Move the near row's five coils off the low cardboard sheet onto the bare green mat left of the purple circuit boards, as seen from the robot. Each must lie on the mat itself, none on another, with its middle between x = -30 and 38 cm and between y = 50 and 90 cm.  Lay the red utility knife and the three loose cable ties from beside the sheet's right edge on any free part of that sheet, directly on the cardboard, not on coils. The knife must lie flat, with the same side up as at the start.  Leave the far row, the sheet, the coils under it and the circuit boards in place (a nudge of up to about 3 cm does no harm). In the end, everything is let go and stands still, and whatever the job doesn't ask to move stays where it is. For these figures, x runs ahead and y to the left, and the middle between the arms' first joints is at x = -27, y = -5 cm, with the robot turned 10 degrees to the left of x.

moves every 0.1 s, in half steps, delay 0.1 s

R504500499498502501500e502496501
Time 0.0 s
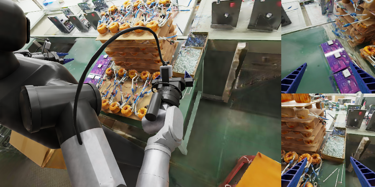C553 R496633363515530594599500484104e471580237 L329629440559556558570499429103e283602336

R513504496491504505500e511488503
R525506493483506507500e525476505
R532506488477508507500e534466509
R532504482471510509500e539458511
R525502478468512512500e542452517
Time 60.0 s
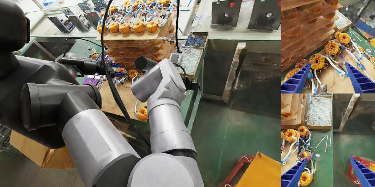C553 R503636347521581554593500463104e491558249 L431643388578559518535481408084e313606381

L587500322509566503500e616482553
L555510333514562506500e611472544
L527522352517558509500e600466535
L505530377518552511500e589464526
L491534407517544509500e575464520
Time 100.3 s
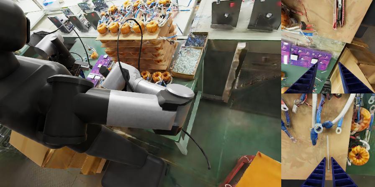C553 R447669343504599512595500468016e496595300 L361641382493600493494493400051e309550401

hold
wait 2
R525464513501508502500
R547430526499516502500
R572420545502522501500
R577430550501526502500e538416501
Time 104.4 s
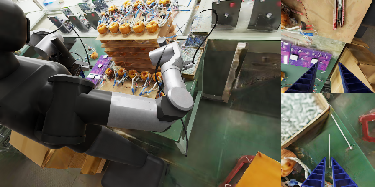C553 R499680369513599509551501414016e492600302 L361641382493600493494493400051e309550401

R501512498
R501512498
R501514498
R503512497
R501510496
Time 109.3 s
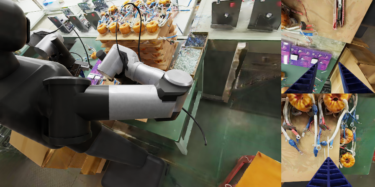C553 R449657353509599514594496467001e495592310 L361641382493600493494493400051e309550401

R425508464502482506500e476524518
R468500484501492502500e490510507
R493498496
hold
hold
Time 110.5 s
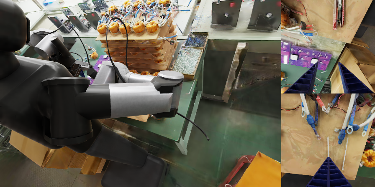C553 R436666347503599516598500478001e492596314 L361641382493600493494493400051e309550401

R503518497
R501512496e507486508
R501506498500500500516e507484510
R504502501500500500516
R502502499500500500511
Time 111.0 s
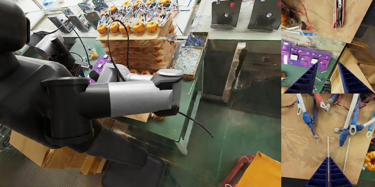C553 R436669347503599515598500478010e493595314 L361641382493600493494493400051e309550401

hold
hold
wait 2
R526466505501508502500
R552432507499514504500
R571422521504520507500
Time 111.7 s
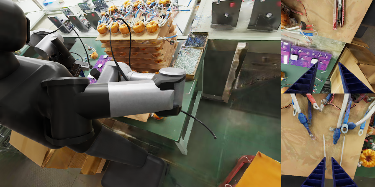C553 R441663347503599514596501473016e497588310 L361641382493600493494493400051e309550401

R582430522505524509500
R587436520505524509500
R587438518505524509500
R553464511503516503500
R519490507502506499500
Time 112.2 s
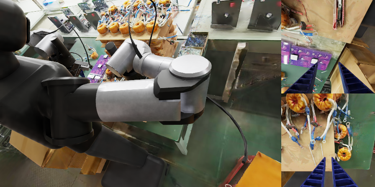C553 R460649351498599516590509457016e506568297 L361641382493600493494493400051e309550401

hold
hold
R501502504e500502500
R513508517e499508502
R529516533502502499500e497514503
R545524547e497518505
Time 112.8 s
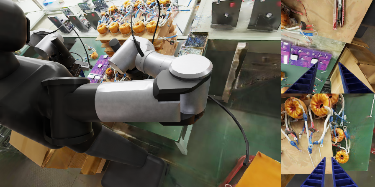C553 R463649353498599517590509456016e506568297 L361641382493600493494493400051e309550401

R558532556504502499500e495522506
R573538557503504497500e495526504
R586546552503506497500e493530504
R597550544503506497500e492530502
R603556532500506494500e491532505
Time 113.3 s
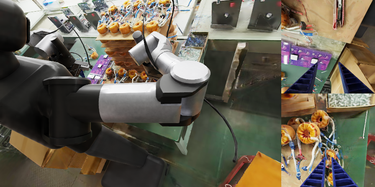C553 R480659367501598520589509456016e505574298 L361641382493600493494493400051e309550401

R604558519498506494500e490534507
R600558506496506495500e489532505
R596556492494506495500e489528505
R583550484494504495500e490524503
R567542480494504495500e492520500
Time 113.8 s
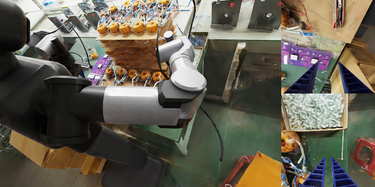C553 R506673370506598518589503454016e503582299 L361641382493600493494493400051e309550401

R549532481497504497500e494516500
R528520488e496510499
R511508495e498504501
hold
hold
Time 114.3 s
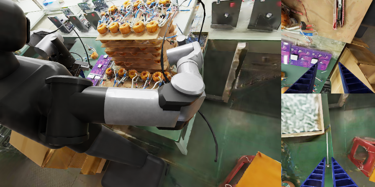C553 R514679367508598516588500452016e501585299 L361641382493600493494493400051e309550401

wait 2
R501506502
R499510502
R498512501
R500510500
R500512500
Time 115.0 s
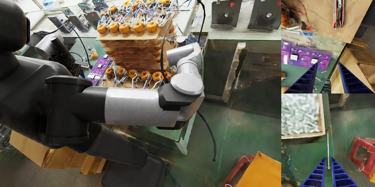C553 R514680367508598516588501452016e501586300 L361641382493600493494493400051e309550401

R500512500
R500512500
R502510499
R500508500
R500508500
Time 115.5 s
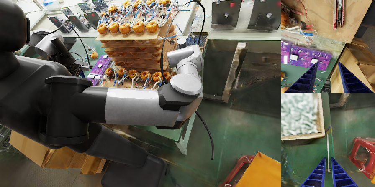C553 R514683367508598516588501452016e500587301 L361641382493600493494493400051e309550401

R500508500
R502508499
R499510498
R500500500
R500500500
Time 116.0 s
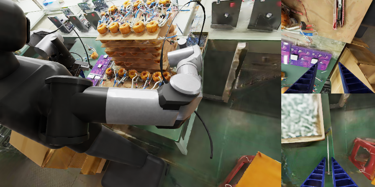C553 R515684368508598517588501452016e500588301 L361641382493600493494493400051e309550401

hold
hold
R499502498
R499504498
R499506498
R499506498
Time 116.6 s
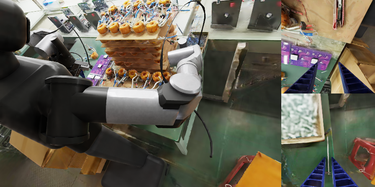C553 R515684369508598516588500452016e500588302 L361641382493600493494493400051e309550401

R497506497500500500484
R497506497500500500484
R494506495500500500496
R494506495
R494506495
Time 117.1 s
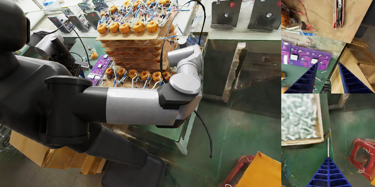C553 R516684369509598517588500452001e500587301 L361641382493600493494493400051e309550401

R494506495
R480464487
R467424481
R448416480500498500500
R426432474498496501500
R416440469496494501500
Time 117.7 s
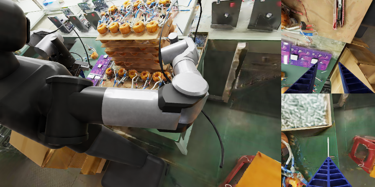C553 R505669364509598515588500452001e503580295 L361641382493600493494493400051e309550401

R419438472
R418440470
R418440470498496501500
R451464483
R485488498
